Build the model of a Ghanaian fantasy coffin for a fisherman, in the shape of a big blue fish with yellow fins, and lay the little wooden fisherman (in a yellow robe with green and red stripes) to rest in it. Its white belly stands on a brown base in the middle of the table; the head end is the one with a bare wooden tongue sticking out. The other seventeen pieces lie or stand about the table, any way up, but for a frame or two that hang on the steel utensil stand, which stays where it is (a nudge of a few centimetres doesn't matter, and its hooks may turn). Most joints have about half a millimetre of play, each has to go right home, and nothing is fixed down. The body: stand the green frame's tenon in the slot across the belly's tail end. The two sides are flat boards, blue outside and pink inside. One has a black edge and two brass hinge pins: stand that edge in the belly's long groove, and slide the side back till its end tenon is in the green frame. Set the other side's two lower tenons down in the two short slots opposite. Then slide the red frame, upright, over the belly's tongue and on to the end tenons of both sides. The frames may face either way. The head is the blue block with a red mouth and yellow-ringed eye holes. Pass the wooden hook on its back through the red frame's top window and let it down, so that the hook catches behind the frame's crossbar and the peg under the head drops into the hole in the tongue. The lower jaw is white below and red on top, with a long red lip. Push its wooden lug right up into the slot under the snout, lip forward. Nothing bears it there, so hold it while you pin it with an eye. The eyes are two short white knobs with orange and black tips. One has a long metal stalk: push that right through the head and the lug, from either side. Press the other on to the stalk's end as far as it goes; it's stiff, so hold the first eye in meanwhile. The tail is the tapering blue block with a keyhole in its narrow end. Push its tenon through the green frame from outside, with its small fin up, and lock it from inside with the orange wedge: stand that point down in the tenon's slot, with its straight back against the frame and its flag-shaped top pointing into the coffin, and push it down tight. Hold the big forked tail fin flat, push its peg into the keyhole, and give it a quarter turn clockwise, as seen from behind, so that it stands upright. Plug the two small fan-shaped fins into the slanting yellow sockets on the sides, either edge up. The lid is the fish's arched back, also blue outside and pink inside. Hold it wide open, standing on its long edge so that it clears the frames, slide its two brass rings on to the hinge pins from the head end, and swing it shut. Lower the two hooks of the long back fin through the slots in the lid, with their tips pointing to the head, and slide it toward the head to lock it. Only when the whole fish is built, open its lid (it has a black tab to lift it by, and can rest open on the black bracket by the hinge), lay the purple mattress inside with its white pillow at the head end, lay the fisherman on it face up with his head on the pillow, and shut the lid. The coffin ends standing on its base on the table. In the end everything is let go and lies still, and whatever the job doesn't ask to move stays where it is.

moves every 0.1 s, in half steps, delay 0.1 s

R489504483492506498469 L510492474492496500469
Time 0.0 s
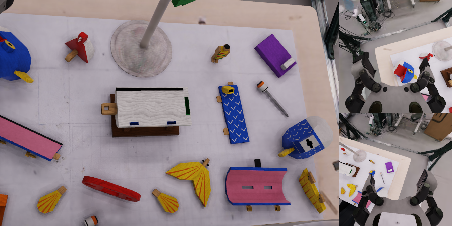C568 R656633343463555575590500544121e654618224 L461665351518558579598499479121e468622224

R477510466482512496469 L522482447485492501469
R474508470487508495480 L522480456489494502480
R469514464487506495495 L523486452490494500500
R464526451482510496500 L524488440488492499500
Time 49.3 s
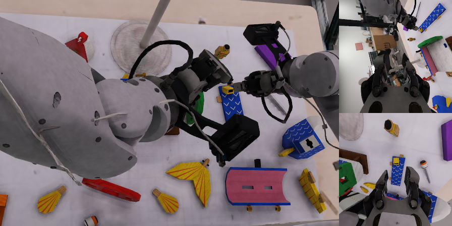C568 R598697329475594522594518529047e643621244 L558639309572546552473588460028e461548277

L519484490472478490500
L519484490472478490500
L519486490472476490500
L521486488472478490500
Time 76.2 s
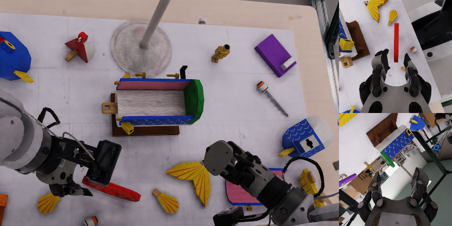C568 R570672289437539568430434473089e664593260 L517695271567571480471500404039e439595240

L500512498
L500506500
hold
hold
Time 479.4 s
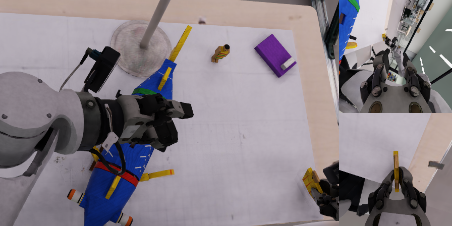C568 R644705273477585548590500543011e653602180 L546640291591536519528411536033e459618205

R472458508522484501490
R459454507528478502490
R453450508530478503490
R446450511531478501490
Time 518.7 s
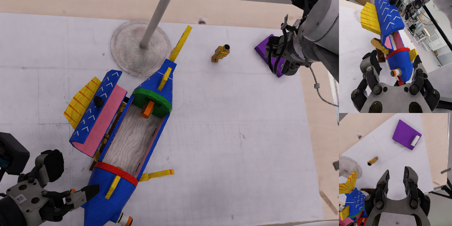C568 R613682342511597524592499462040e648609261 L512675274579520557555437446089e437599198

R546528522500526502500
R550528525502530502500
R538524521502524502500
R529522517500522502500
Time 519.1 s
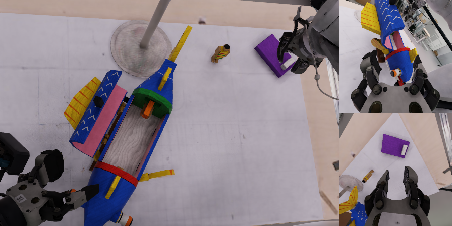C568 R625688346515596522583499445040e643612261 L512675274579520557555437446089e437599198

R525520516500522502500
R525516518502520502500
R517512514502516502500
R506506510502510502500
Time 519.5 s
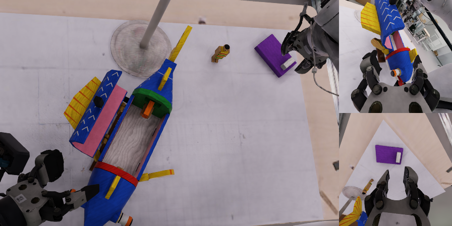C568 R631692349519596519575499433040e638613263 L512675274579520557555437446089e437599198

R504504509502508502500e475508503
R506504510502508502500e472508504
R501510504499510504500
R501508504500510502500
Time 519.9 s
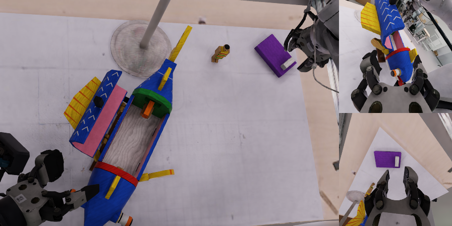C568 R634693350520596519571499429040e635614263 L512675274579520557555437446089e437599198

R506504510502510502500
R506504511502508502500
R502504509502506502500
R495500505e482506500
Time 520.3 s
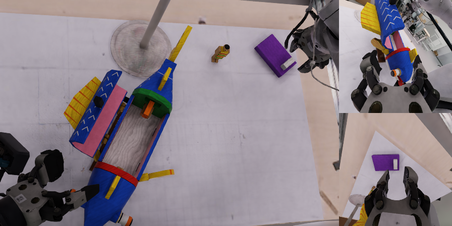C568 R637695351521596517566499425040e632614265 L511675274579520557555437446089e437599198

R493498505e486506499 Le494496507
R487500501 Le494496507
R491500502
R495498503
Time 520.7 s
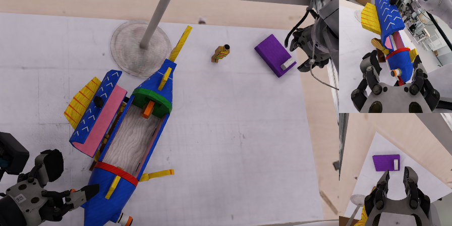C568 R636695351520596517565500424040e631614265 L511675274579520558556437446089e437598199

R495498503
R495498503
R495498503
R495498503
R496500501
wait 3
R500512502
R502524502
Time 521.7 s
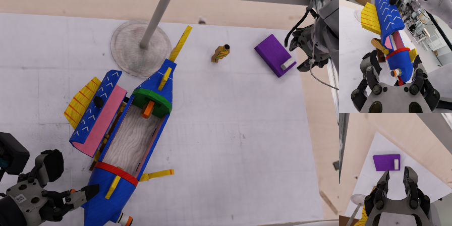C568 R636695352520596517565500424040e630614265 L511675274579520557555437446089e437598199

R502532500
R500530502
R500526502
R500522502
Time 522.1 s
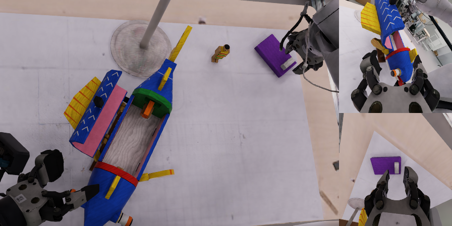C568 R637701352520596518565500424040e627614267 L511675274579520557555437446089e437598199

R502518500
R500510500
R500508500e482498506
R500512502e479496510
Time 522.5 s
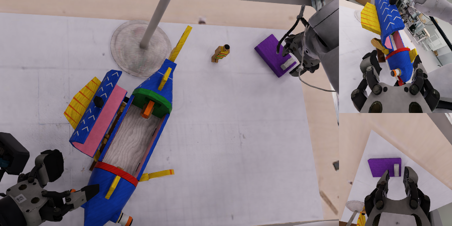C568 R637704352520596517566500424040e625612269 L511675274579520557555437446089e437598199

R494516501
R498514502
R502508502
R500504500500500500460
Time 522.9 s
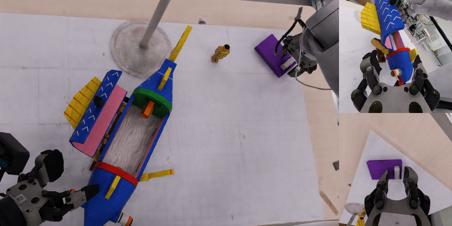C568 R637707353520596517565500424040e622611271 L511675274579520557555437446089e437598199

R500500500500500500460
R500500500500500500473
R500500500500500500487
R500500500500500500487
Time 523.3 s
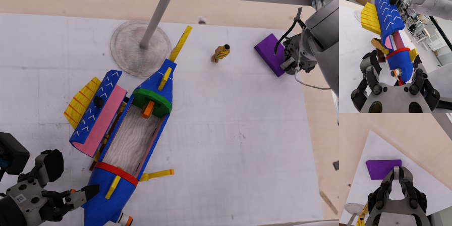C568 R637707353520596517565500424014e622611271 L511675274579520557555437446089e437598199

R500500500500500500487
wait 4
R500486500
R500472500
R506464499503498497490
R507466497503496495490
R504470493511488488490
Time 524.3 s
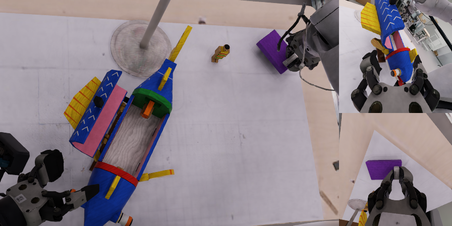C568 R636703353519597518565501424014e624613268 L511675274579520557555437446089e437598199

R503472488518482482490
R496474479519478478490e508550416
R495474476520476474490e500544416
R485474476521478478490
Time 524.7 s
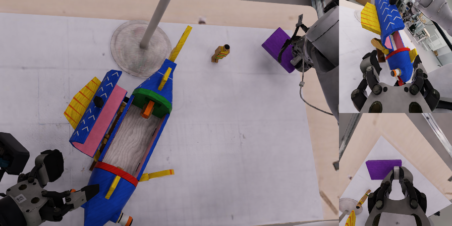C568 R637695351530590533575499434014e628622254 L511675274579520557555437446089e437598199

R485474476521478478490
R489474475523476478490
R487474475523476478490e491524418
R486474472522478476490e483520418
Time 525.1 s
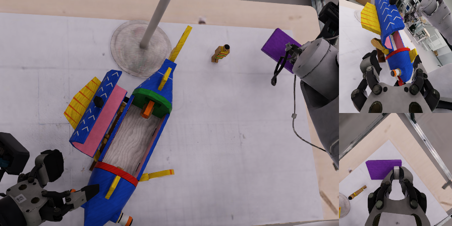C568 R634688348536577553585497447014e629627239 L511675274579520557555437446089e437598199

R479476473523480480490
R479478473523478480490
R482478471521476478490
R480476471521476478490e501500433
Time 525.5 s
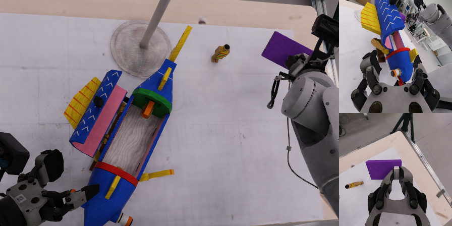C568 R631682344537560571591491460014e628630224 L511675274579520557555437446089e437598199

R479476473523478478490e498498436
R478480471523480480490
R477480472523478480490
R475478472523476480490
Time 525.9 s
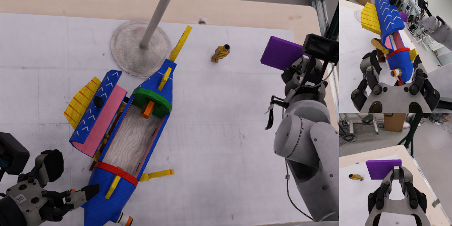C568 R626676340532540586595483473014e630629213 L511675274579520557555437446089e437598199

R475478472523476478490
R475480472523476478490
R475482472523476478490
R475484472521476480490
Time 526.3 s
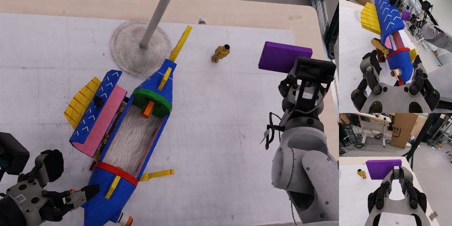C568 R622670336522521595595474483014e633627206 L511675274579520557555437446089e437598199

R473484474521476480490
R473482474523476478490
R471484473523476478490
R471486473523476480490
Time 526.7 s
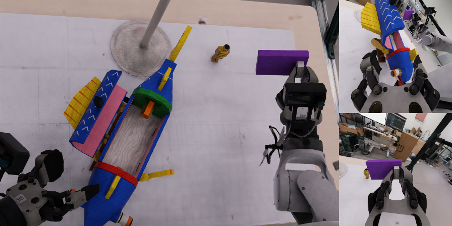C568 R615664330505498600592461495014e637625203 L511675274579520557555437446089e437598199

R471486473523476480490
R471486473521476480490
R471486475521476480490
R469484475523476478490
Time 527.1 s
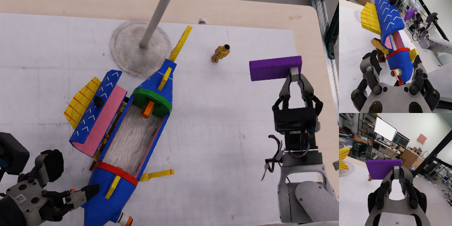C568 R608660325486482597586449503014e640624204 L511675274579520557555437446089e437598199

R468484477523476478490
R470484479523474480490
R470484479523474480490
R470486477523476478490
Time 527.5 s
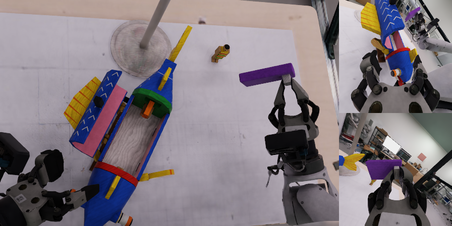C568 R601656320465469588577437508014e643623207 L511675274579520557555437446089e437598199

R468486477523476478490
R468486479523474478490
R468484479523474478490
R468486479521474478490
